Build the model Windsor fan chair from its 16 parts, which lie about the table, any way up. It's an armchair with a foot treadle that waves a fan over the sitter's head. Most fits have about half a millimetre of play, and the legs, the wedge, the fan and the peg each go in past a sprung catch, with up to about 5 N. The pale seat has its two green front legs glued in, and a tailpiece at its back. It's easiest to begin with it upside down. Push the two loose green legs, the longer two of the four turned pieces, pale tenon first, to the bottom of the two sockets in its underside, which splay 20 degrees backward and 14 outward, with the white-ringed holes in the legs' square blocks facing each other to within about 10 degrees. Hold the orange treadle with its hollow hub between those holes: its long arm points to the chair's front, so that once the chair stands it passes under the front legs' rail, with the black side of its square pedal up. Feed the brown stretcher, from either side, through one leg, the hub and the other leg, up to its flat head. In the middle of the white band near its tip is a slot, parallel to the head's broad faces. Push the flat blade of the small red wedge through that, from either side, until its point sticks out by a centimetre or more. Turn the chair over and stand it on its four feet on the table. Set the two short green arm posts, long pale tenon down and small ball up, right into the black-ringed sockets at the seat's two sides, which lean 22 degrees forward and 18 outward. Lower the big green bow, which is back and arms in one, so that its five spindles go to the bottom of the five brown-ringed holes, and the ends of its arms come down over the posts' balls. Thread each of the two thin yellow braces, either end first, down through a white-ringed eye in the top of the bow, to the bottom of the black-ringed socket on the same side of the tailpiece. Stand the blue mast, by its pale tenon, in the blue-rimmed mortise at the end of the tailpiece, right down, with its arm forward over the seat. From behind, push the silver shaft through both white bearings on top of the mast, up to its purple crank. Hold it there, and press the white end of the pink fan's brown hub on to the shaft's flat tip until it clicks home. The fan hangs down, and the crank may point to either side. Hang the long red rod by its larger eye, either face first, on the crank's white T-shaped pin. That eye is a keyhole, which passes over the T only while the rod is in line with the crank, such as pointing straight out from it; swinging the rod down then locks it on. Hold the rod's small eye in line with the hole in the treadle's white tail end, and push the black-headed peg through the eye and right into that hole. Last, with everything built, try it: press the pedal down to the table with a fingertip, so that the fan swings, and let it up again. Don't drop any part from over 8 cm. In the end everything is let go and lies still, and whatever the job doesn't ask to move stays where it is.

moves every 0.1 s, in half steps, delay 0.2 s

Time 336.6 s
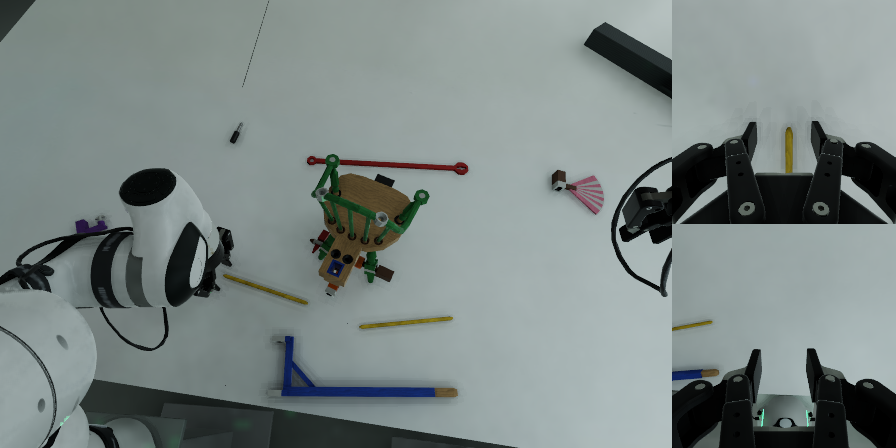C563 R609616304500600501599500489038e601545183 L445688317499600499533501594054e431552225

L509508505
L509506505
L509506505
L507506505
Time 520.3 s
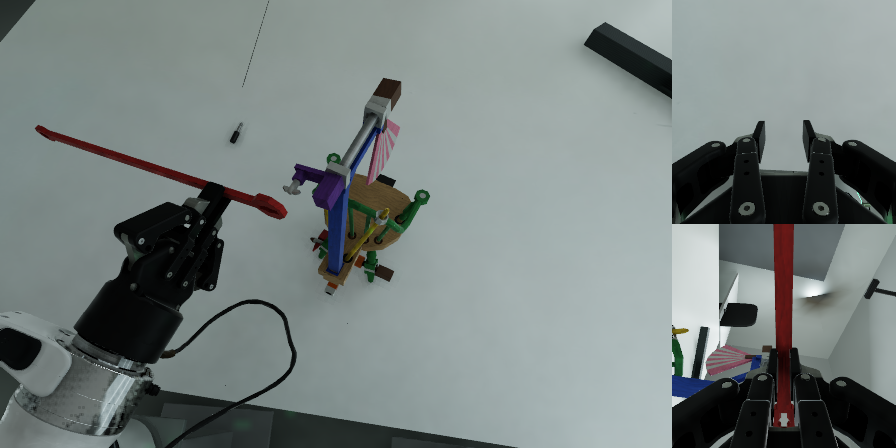C563 R474584305544494590479402504011e556557218 L359615344499600500600501490039e396545230

R510530513488506504490
R509528507488506504490
R509526505490506504490
R509526505490506504490
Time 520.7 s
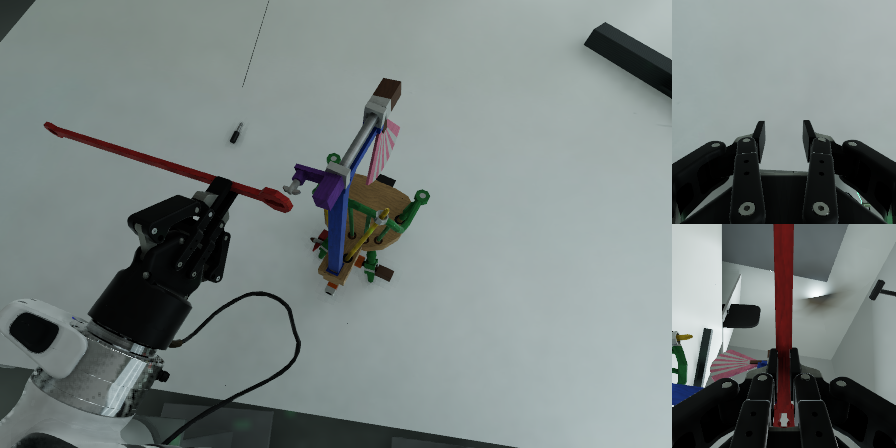C563 R475586308544496590480402505011e556557219 L359615344499600500600501490039e396545230

R509526505490506504490
R507520505492506501490
R503514506494504501490
R499506506
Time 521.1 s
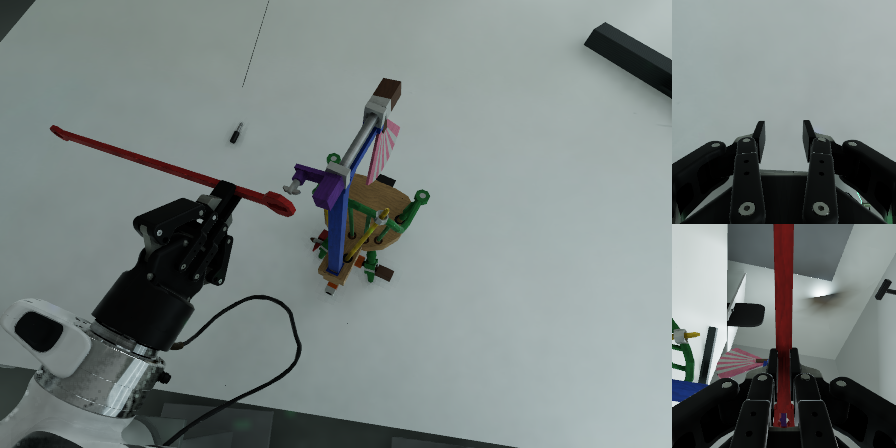C563 R476588307545498589481402508011e556557219 L359615344499600500600501490039e396545230

R497502507
R497500505
R494500503
R494500501
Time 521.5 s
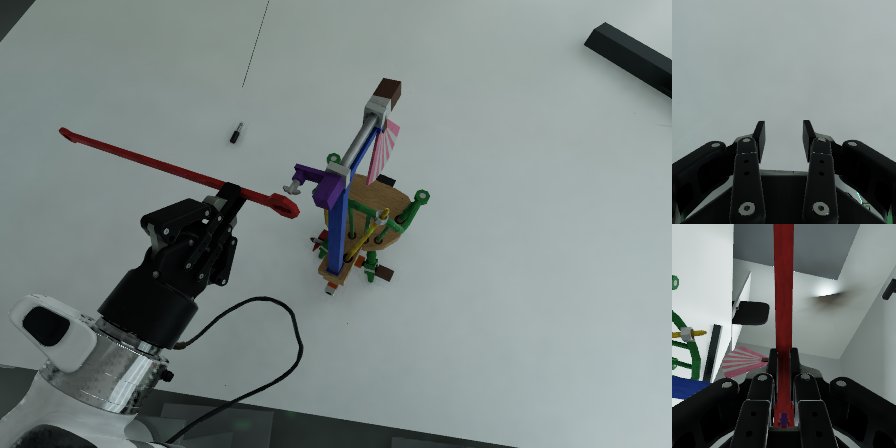C563 R477589308546500589482402510011e556557219 L359615344499600500600501490039e396545230

R494502499
R496502499
hold
hold
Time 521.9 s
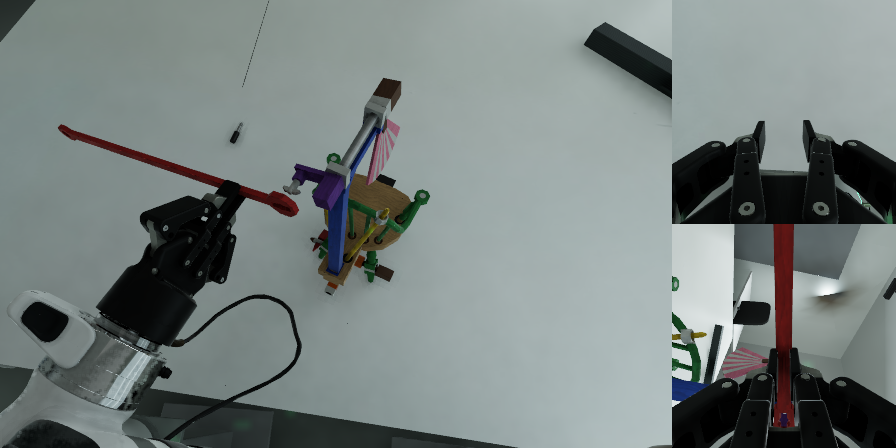C563 R477590309546501589482402510011e556558219 L359615344499600500600501490039e396545230

R502496498
R502496498
R502496498
R504496497
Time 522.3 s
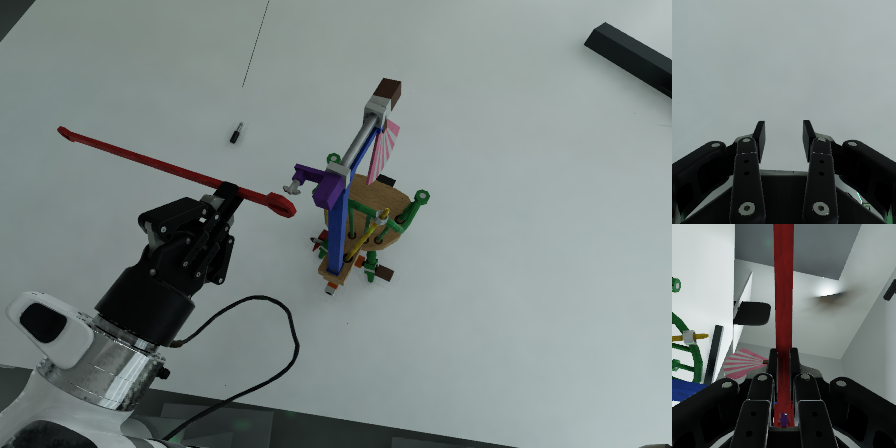C563 R476590308546501589482402510011e555558219 L359615344499600500600501490039e396545230

R504496499
R504498499
R504498499
R504498497
R504498497
R504498501
R505498503
R507498509
R510498513
R508498513
R508498513
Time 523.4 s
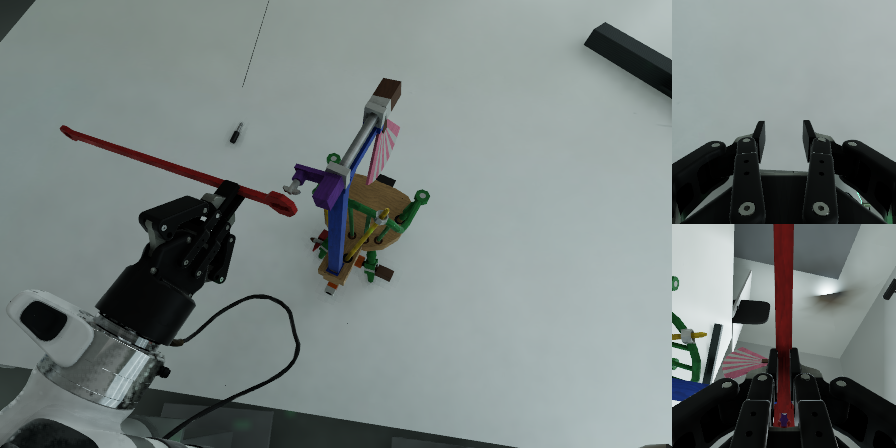C563 R477590309547500588482402510011e555558220 L359615344499600500600501490039e396545230

R508498513
R506498511
R506498511
R504498510
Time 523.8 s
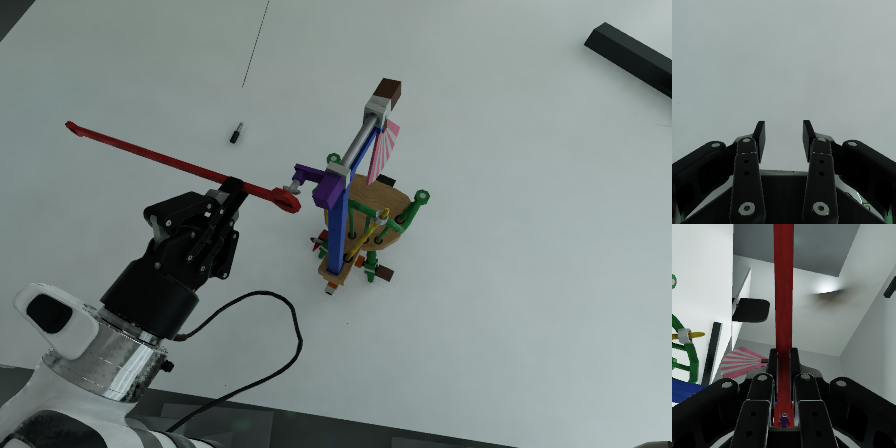C563 R478589310547500588481402510011e555558220 L359615344499600500600501490039e396545230

R503498508
R501498508
R501498506
R501498506
R501498504
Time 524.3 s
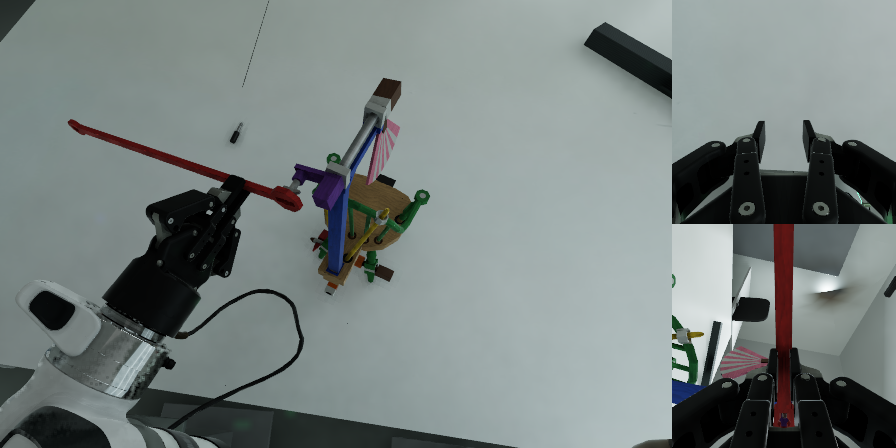C563 R478589310548500588481402510011e556558220 L359615344499600500600501490039e396545230

hold
hold
R501498496
R501500496
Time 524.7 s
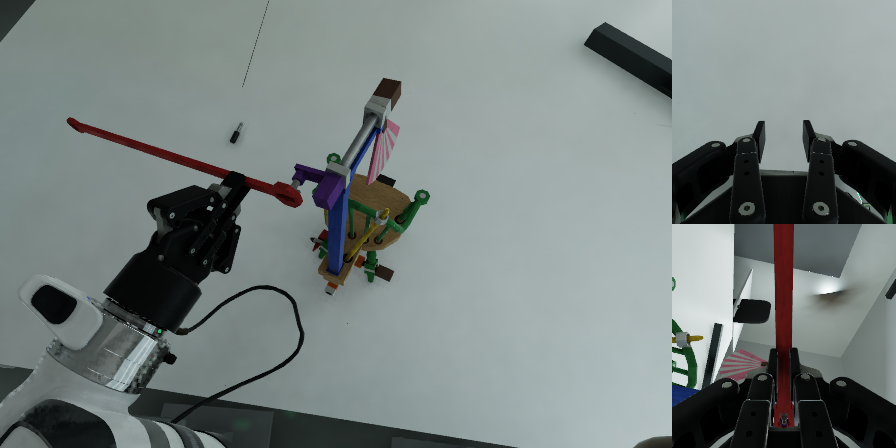C563 R478589312547501588482402510011e556558220 L359615344499600500600501490039e396545230

hold
hold
hold
hold
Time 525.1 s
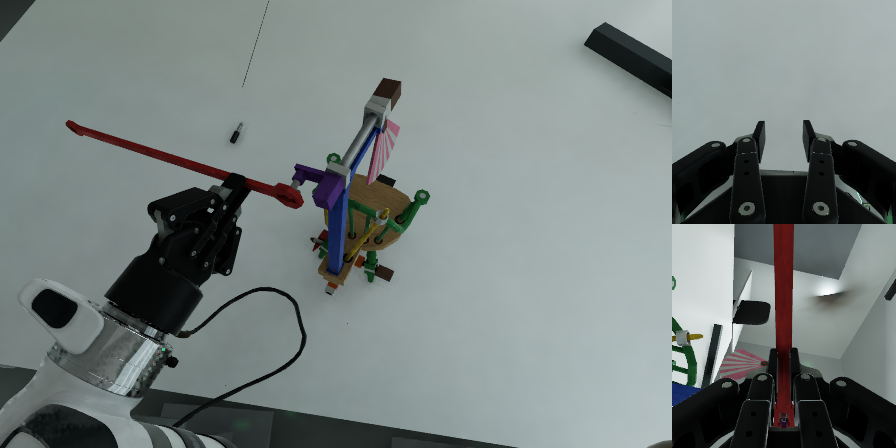C563 R478589311546501589481402510011e557557220 L359615344499600500600501490039e396545230

R498498502
R498498502
R501498504
R501498506
R501498508
R501498508
R503498508
R503498508
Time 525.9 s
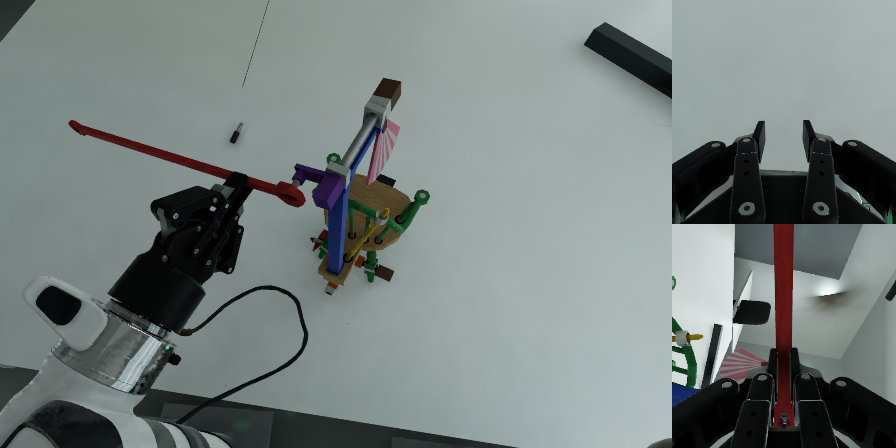C563 R479590312546501589481402511011e557557220 L359615344499600500600501490039e396545230

R503498508
R503496508
R503496508
R503496508
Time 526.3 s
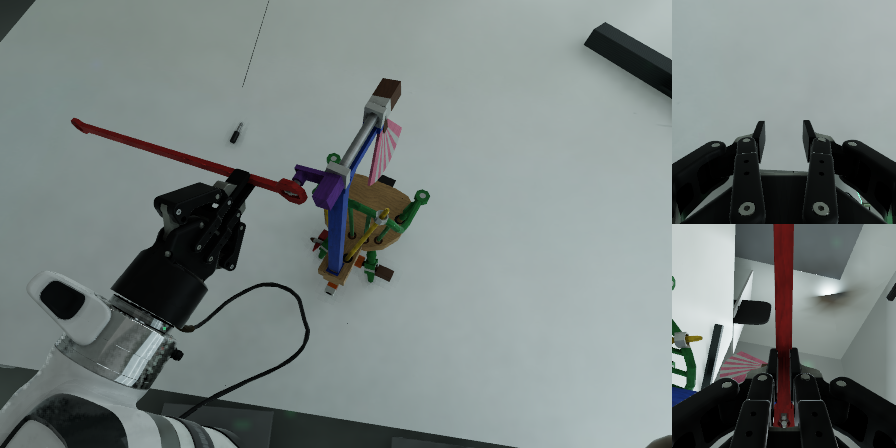C563 R479590313547501588482402511011e557557220 L359615344499600500600501490039e396545230

R503496508
R503498508
R504496510
R504496510
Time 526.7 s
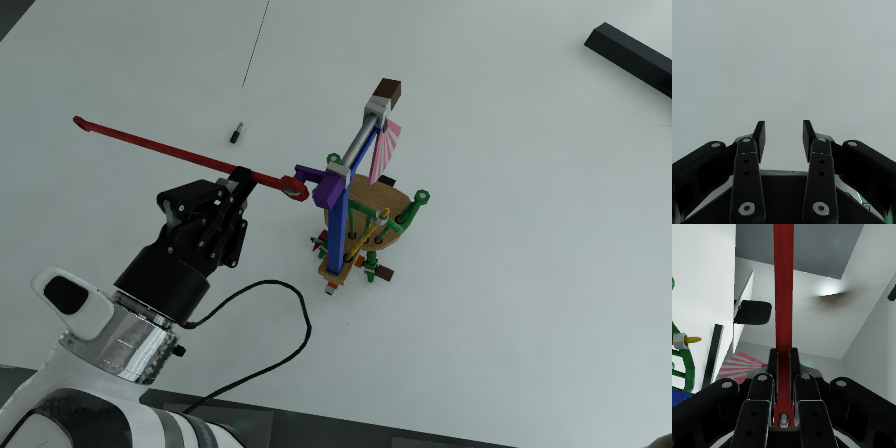C563 R480590313547501588482402511011e558557220 L359615344499600500600501490039e396545230

R503496508
R501496506
R501496504
R501496504
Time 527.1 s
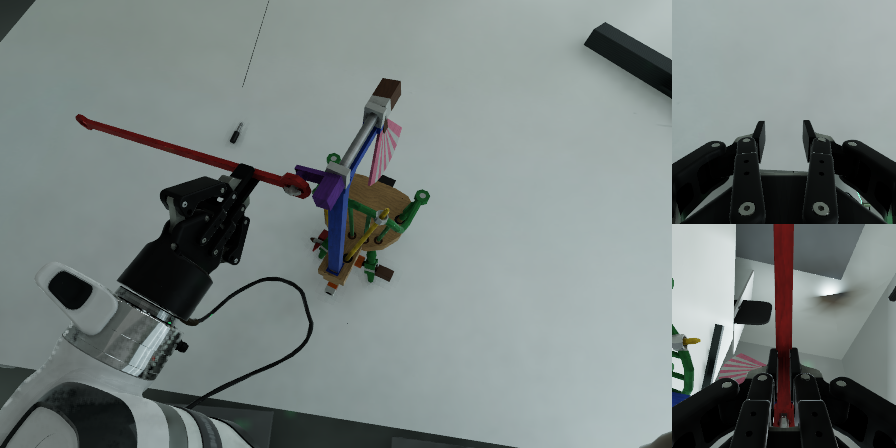C563 R480590314547502588482402511011e558557221 L359615344499600500600501490039e396545230

R500496502
R500496502
hold
hold
hold
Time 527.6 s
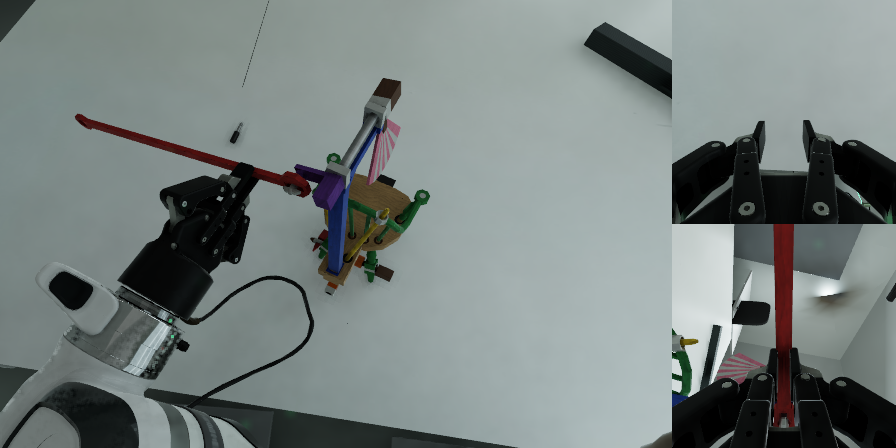C563 R480589315546501589481402510011e558557221 L359615344499600500600501490039e396545230

hold
hold
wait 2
R500504498497500494490
R502506498494500491490
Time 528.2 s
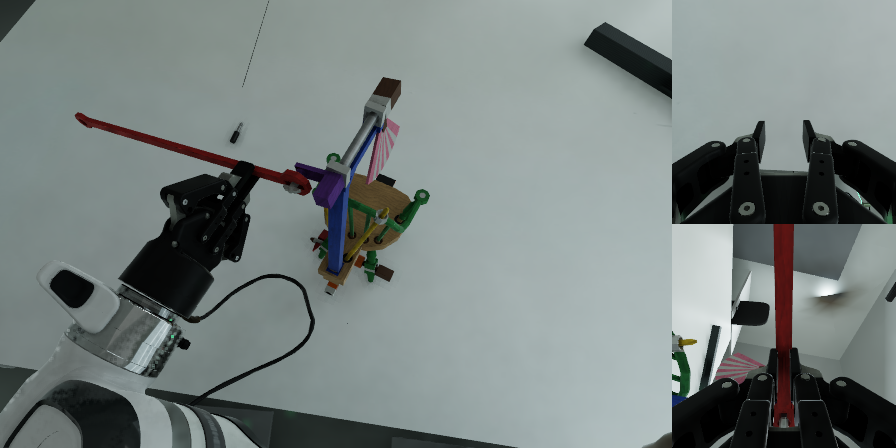C563 R480589315546500589481402510011e558557221 L359615344499600500600501490039e396545230

R503514495488500478490
R505520495481500467490
R507524493477500457490
R509526493474500453490
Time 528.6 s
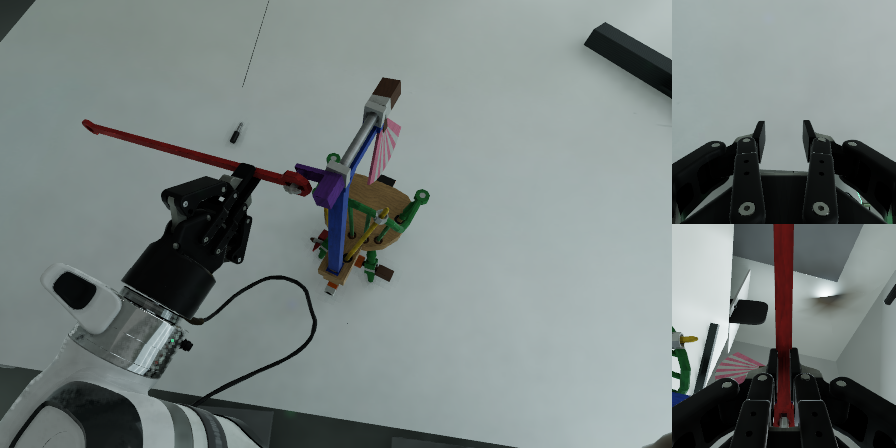C563 R481590315546500589476404512011e558557221 L359615344499600500600501490039e396545230

R511528492472502452490
R513528490472502452490
R517528489470502452490
R519526489470502452490
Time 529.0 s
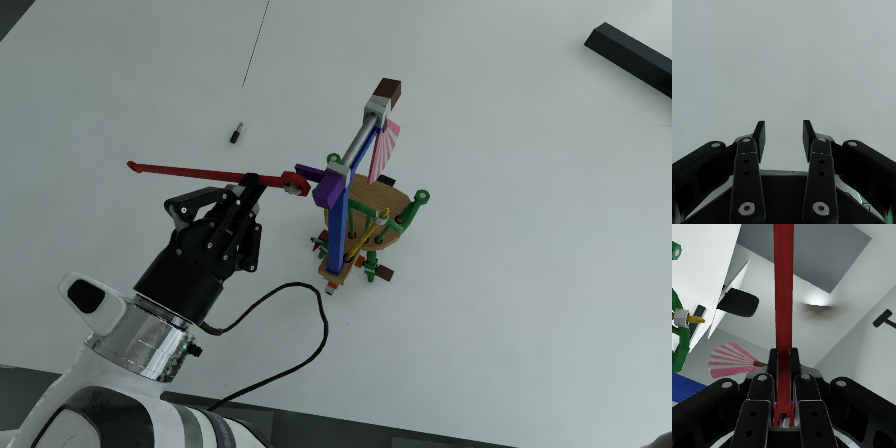C563 R482594314546499589456413522011e558557221 L359615344499600500600501490039e396545230

R522526486470502452490
R524526486468502452490
R526526484468502452490
R528526483468504452490
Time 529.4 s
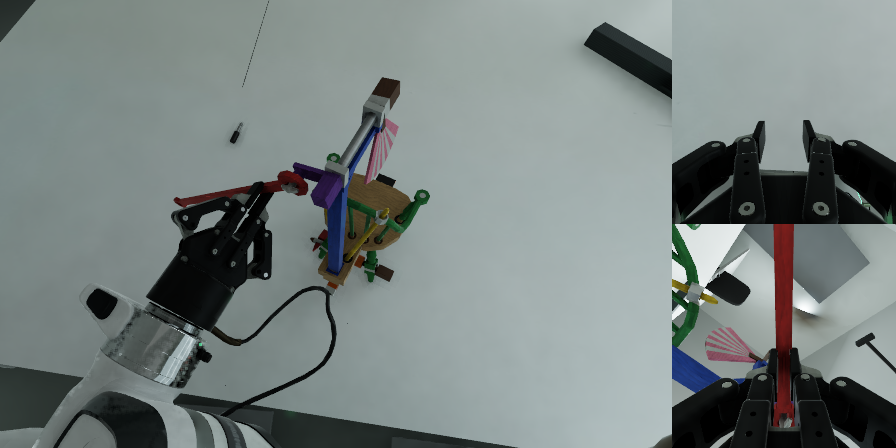C563 R484597313546498589436429531011e559556220 L359615344499600500600501490039e396545230

R532526483466504453490
R532526483466504453490
R534524483464504453490
R534522483464504453490
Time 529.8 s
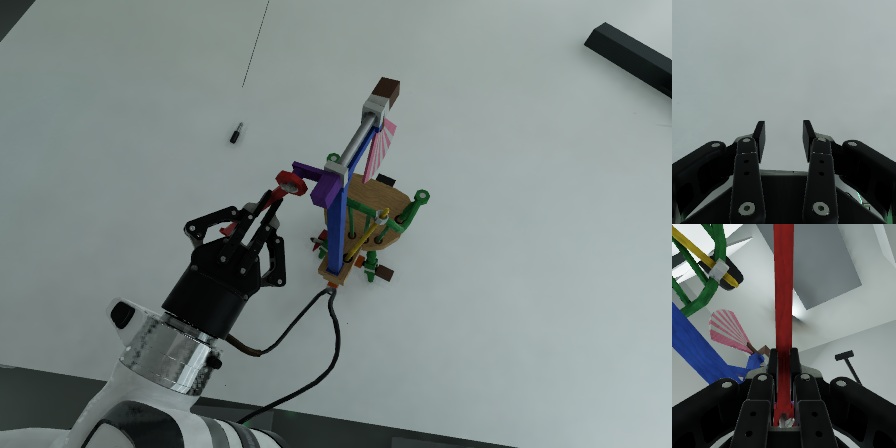C563 R487599311546496589422451538011e561555219 L359615344499600500600501490039e396545230

R534518483466504455490
R531516481469504458490
R526514484472504466490
R524512484473504470490
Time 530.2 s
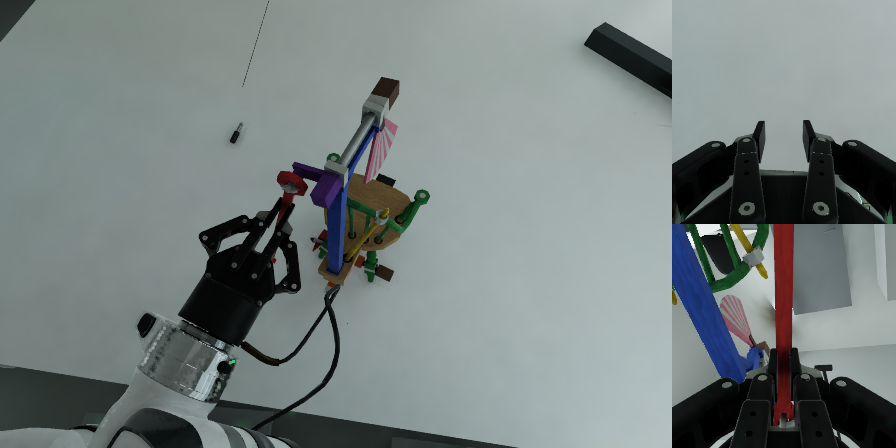C563 R491601309545496589413476543011e563553218 L359615344499600500600501490039e396545230

R524512484473506470490
R522510484475506472490
R520510485478504475490
R516510485479504481490
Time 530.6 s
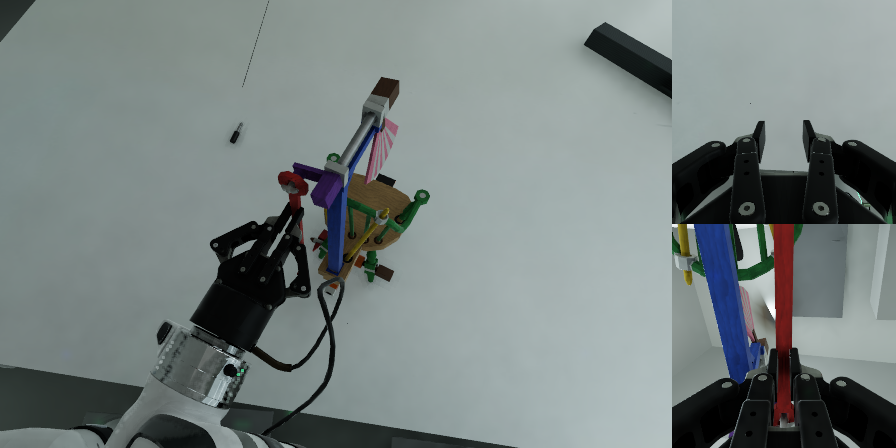C563 R494601308545496589411495545011e565552217 L359615344499600500600501490039e396545230

R512510488482504487490
R510510488485506492490
R510510488487506494490
R510510488487506494490
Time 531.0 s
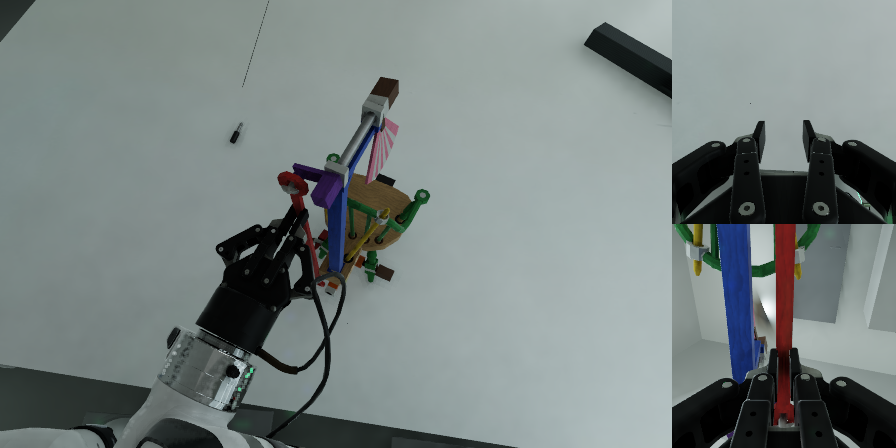C563 R495601308545496589411503545011e567551216 L359615344499600500600501490039e396545230

R510510488487506494490
R510508488489506496490
R507506493491504497490
R503504495496504499490
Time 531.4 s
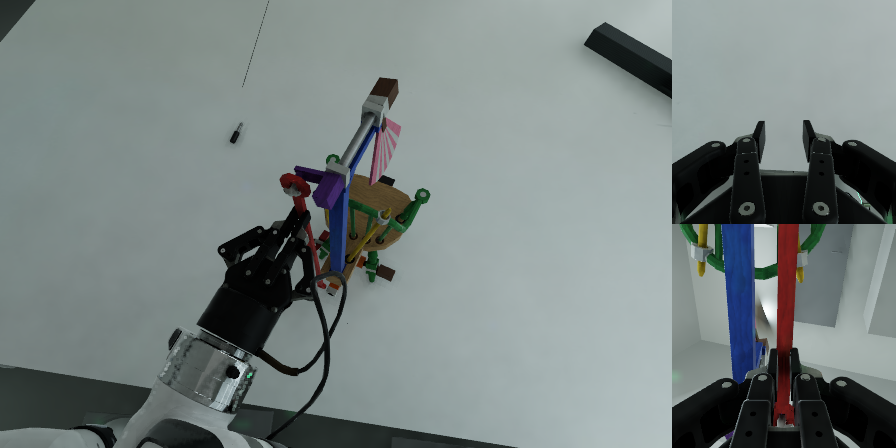C563 R496602307546498589411506546011e567551216 L359615344499600500600501490039e396545230

hold
hold
hold
R496498503502498502490
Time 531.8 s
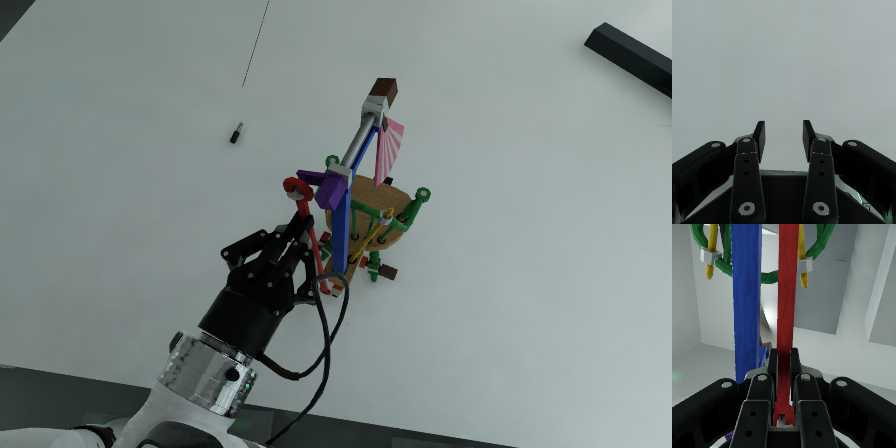C563 R497602306547501588412509546011e568551216 L359615344499600500600501490039e396545230

R496498501503496504490
R496498501503494506490
R494496501503494508490
R494496501503494508490
R494496501501494508490
R494498501500494510490
R494498499498494511490
R494498499496494511490
R494498499496494511490
R494496501497494509490
R494496503499494506490
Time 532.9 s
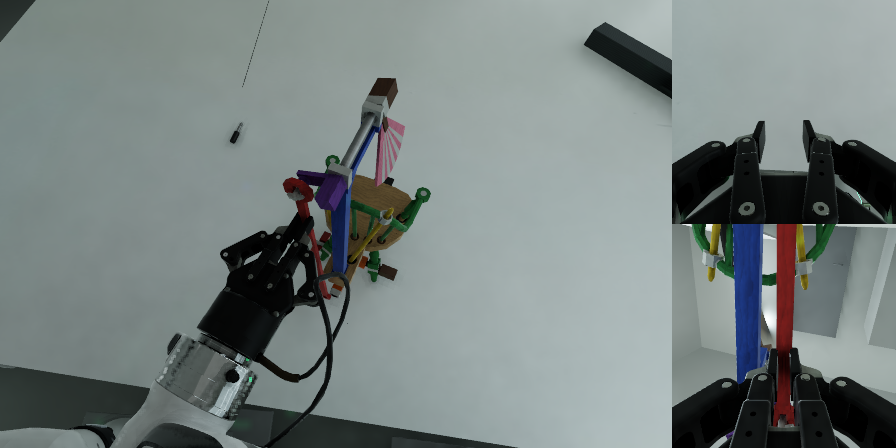C563 R497603305547503588412508546011e568550215 L359615344499600500600501490039e396545230

R496496503500494502490
R496496503500494500490
R498496500500494498490
R500496500497494496490
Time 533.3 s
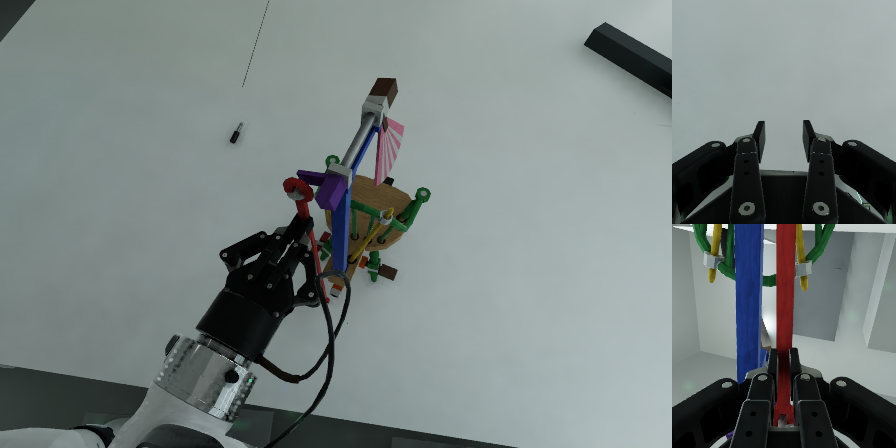C563 R497603305546505589411508546011e569550215 L359615344499600500600501490039e396545230

R500498500497494496490
hold
hold
hold
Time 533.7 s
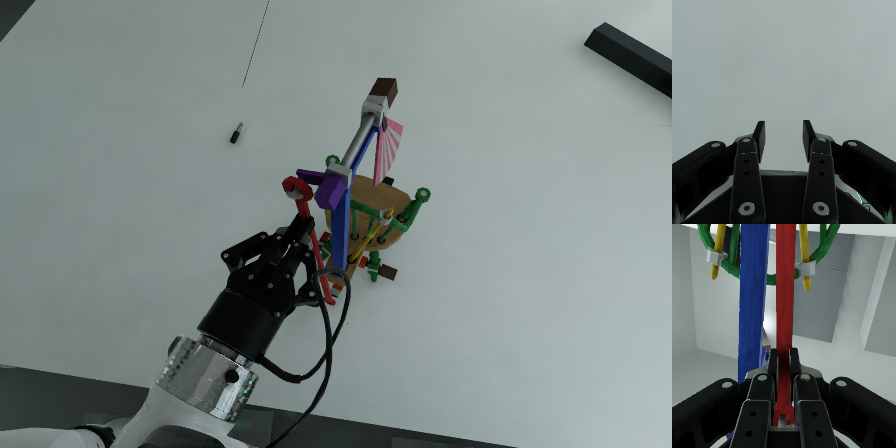C563 R497602305546505589412512545011e570550215 L359615344499600500600501490039e396545230

hold
hold
hold
hold
